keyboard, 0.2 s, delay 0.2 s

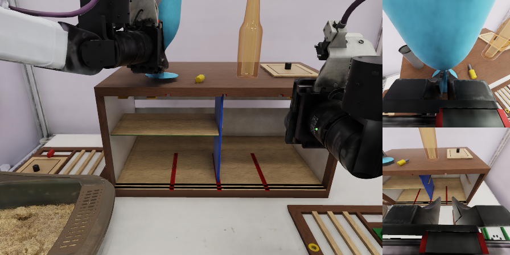R 191 169 428, 1 0 100, 100 0 -1, 31. L -66 99 597, 36 6 93, 93 3 -37, 8. Camera 425, 0 40 92, 100 0 0

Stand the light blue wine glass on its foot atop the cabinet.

R> x1 L> f8 x8
